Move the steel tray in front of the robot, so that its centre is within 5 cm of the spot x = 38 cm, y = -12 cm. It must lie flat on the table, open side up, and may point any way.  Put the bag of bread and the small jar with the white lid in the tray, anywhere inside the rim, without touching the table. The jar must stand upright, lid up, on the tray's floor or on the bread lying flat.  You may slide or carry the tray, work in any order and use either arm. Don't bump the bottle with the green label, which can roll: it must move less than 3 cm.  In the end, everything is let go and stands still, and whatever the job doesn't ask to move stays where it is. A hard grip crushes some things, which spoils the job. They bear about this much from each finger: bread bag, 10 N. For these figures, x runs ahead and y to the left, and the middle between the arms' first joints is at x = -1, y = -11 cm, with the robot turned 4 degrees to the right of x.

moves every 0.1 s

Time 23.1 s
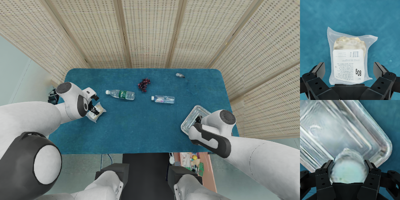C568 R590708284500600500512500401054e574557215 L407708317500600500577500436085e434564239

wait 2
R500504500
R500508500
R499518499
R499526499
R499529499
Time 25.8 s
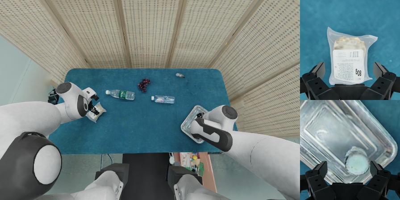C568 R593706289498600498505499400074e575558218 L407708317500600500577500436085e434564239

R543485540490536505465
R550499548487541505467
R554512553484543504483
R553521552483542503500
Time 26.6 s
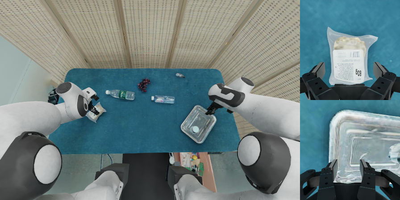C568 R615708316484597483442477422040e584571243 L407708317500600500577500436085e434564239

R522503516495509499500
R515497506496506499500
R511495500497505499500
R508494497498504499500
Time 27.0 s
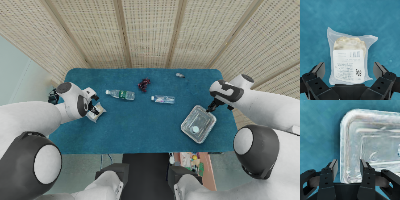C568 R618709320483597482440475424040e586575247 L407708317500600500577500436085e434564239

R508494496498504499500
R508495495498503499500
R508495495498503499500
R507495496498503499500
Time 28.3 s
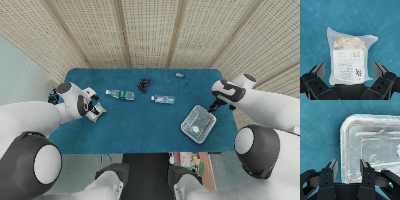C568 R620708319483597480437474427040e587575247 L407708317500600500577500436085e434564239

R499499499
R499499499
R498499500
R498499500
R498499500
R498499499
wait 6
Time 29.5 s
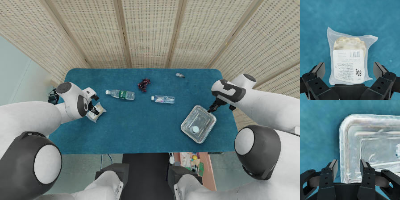C568 R620708319483597480437474427040e586574247 L407708317500600500577500436085e434564239

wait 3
R501504501 L499506499
R501507501 L497511498500501500500
R501515501 L497520498
R502523501 L496527498500502500500
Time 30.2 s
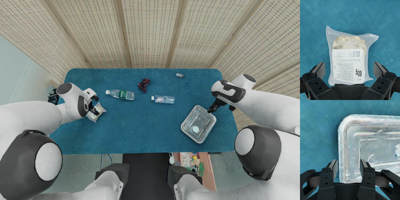C568 R619709318483597480437474427040e586575247 L407710316500600499577499436085e433565241

R502529503 L497530499
R503533504 L498531500
R503531505 L499526502
R504527506 L500521504
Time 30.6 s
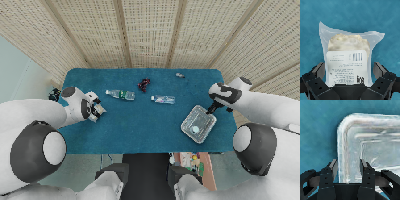C568 R619714317484597479437474427040e587576249 L406718315500600498576499435085e432568246

R504521507 L500514505
R504517508 L500509505
R504514508 L500505504
R504513509 L500503504
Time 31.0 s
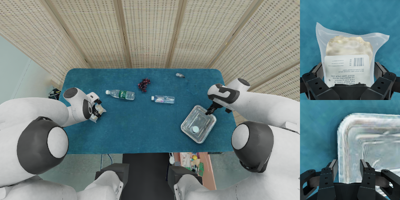C568 R619717316484597479437474427040e587577250 L406721316500600498576499435085e431570248

R504512509 L500501503
R504511509 L500501503
R504511508 L500500503
R504511508 L500500503
R503510508 L500500502
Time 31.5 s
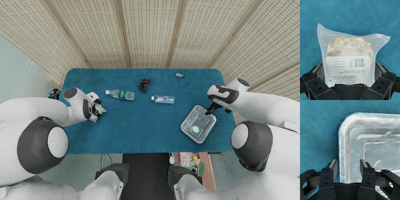C568 R619718317485597479437475427040e587578251 L406721316500600499576499435085e431570249

R502507507
R502504506501500502460 L500501500501500499484
R501500504501499502460 L500500500500500500484
R501498502501499501462 L500500499500500500486
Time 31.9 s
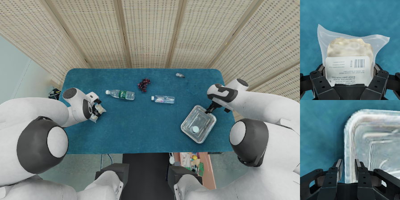C568 R620720319484597480437474426018e588580252 L406721317500600500576499435069e431571249

R500496499500500501477
R499496498500500500487 L500496499
R498496498500500500487 L500492499
R495493498500500500487 L500481499
R493490498 L500470499
R485485498 L509461497500499500500
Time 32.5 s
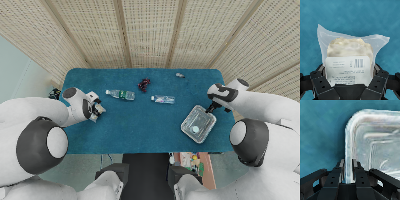C568 R620720319483597480438474426013e588580252 L406720317500600500576500435069e431570248

R478480497500501500490 L518454494500498500500
R466482494500505500490 L536457488500493500500
R457485491499508499490 L553463482499489500500
R444490482499516499490 L565473476499487501500
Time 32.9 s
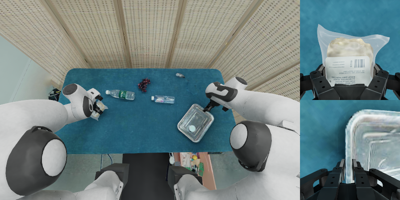C568 R612717320481596481436473428012e586578250 L415712318501600501580499440069e435566242

R435493476499521499490 L570481474499486501500
R430494471500526498490 L567486473499486501500
R428494467500528497490 L562488475499486502500
R427493464500529497490 L550488478500489502500
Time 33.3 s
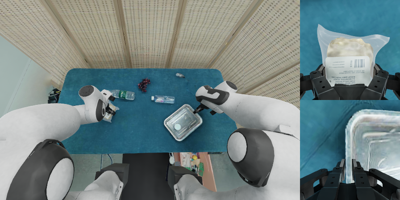C568 R592717316476596485421472446012e580573246 L436711314502600499587497451069e442563238

R426493462500529497490 L541488481501492502500
R426493461500529497490 L527487485501495502500
R426493461499529497490 L517487487501497502500
R428493462499527497490 L507487489501498502500
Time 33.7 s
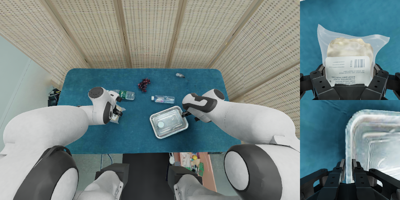C568 R570716308473596492409471470012e572567240 L446711312503600498589497455069e445562236

R429494463500526497490 L502488490501498502500
R436494469500520497490 L500488490501499503500
R442494474500515496490 L500488490501499503500
R454495481500510497490 L500488491
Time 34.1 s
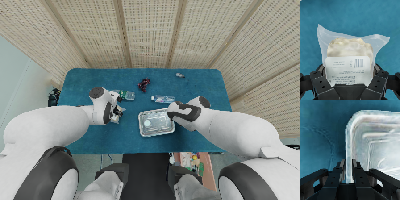C568 R549716301472596496405472488012e566564235 L446711312502600498590497456069e445562236

R462495486500506497490 L500488491
R475499489500504498490 L500488492
R485502491500503498490 L499490494
R494505491500503498490 L498493497
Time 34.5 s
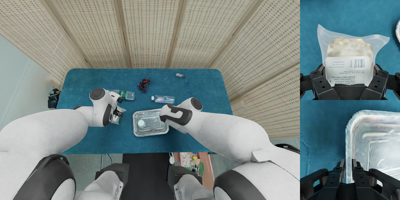C568 R540715300472596497405472490012e563564234 L447708310500600500590500456069e445561233

R499509492500503497490 L497497499
R501509492500502497528 L498500500
R501509493500502497528 L499503501
R501508493500502497528 L500503501
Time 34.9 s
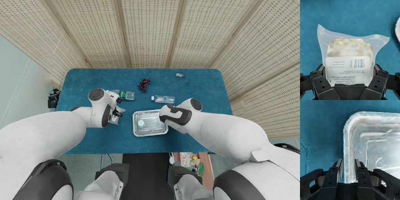C568 R540716300472596497404472491028e563564234 L446707309500600500590500457069e445560231

R500508493500502497517 L501503502
R500507493500501497506 L500503502
R500506493 L500503503
R500505493 L500503503
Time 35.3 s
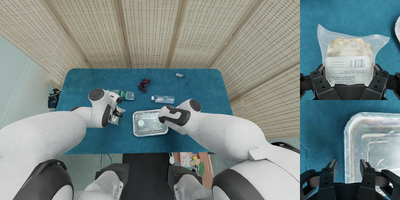C568 R540717299474596498404473491040e562564235 L446707309500600500590500456069e445560231

R500503495 L500503503
R501501498 L500503503
L500503503
R502499501 L500503503
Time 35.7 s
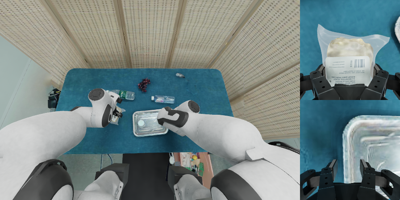C568 R539718298475597498404475492040e562565235 L446707309500600500590500456069e445560231

R502499501 L500503503
L500502502
hold
hold
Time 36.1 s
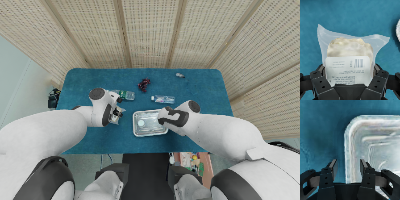C568 R540718298475597498404475492040e562565235 L446708310500600499590500456069e445560232

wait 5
R500495501 L505497499
R500490501 L510494498
R501479501 L526489495501498499500
R501468500500500499500 L540483493501496499500
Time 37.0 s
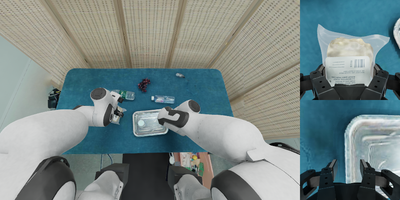C568 R540717299475597498403475492040e562564233 L449708310500600499591500458069e446560232

R510459499500501497500 L562477488501491499500
R519455498501501495500 L577471485501486500500
R540457494501501492500 L587471482501483500500
R557461490501500490500 L590474480501481500500
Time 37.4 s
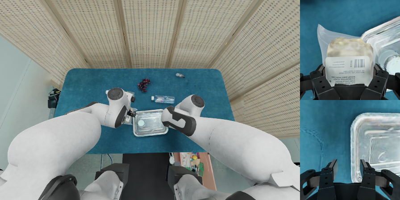C568 R547706301482598499402482491040e564560225 L472703307500600499596499471069e451559228

R571469488500500488540 L589481480501481500500
R578475488500501488540 L587488481501480500500
R574482489500501489540 L584498483501480500500
R568486491500501490530 L583508485500480500500
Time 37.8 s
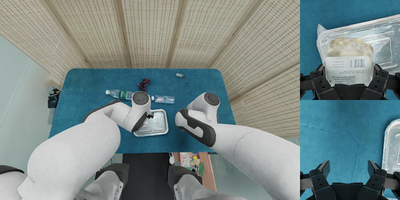C568 R569699301494600500401494491073e569557217 L500699301500600501600500492069e456559226

R554490491500501493518 L572525489500485500500
R544492492500501495506 L562540493499489500500
R530493492500501497500 L542548498499494499500
R521493493 L527550502499496498500
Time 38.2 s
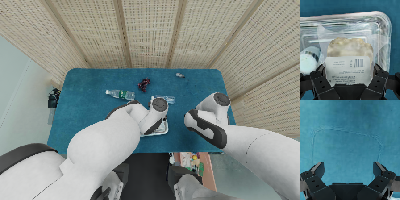C568 R582698301499600500400499493084e572557216 L517707297499600500600501503069e464564233

R512494494 L514543505
R507494495 L506533506
R505494495 L503523507
R505494495 L504515506
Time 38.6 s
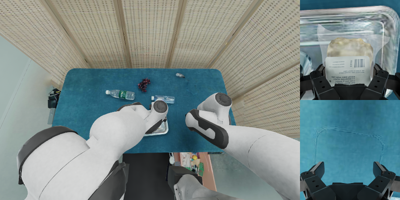C568 R583698300499600500400499494084e572557215 L519718297500600498600500505069e468569242

R505494495 L504508504
R505494495 L505503503
R504495495 L505501503
R502496495 L504500503
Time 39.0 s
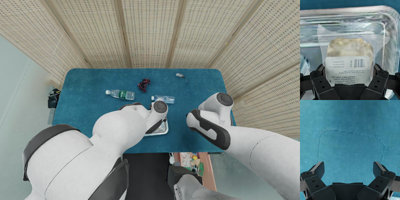C568 R585697300500600500400500493084e572557214 L519719298500600499600500505069e469570243

R500498496 L504501503502500499516
R498500497 L503501503501500499516
R497502498 L503502502501500499514
R498502499 L502502501
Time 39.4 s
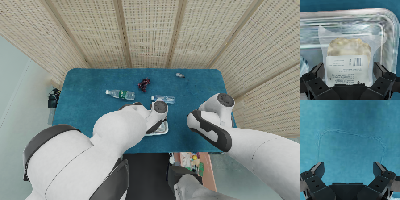C568 R584696299500600500400500492084e572556213 L520719298500600500600500505085e469570243

L501498500
L500494499
R501501502 L500483499
R501501502 L500473499
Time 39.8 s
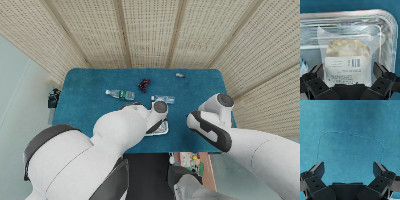C568 R584696299500600500400500492084e572556213 L520719299501600500600499505085e469570242

R501501502 L498458497
R500501502 L495444493
R500501502 L491435486
R500501502 L487431479
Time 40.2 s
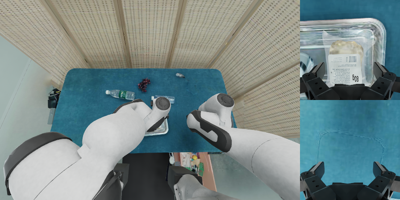C568 R584696299500600500400500492084e572556213 L521708301500600501600500506085e466566236

R500501502 L482440474
L478450470
L478465472
L481476474
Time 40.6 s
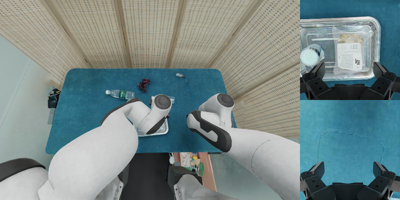C568 R584696299500600500400500492084e572556213 L518694297500600502600500506085e460560225

L485486479497502499500
L489491482497502499500
L491494485497502499500
L492494486497501499500
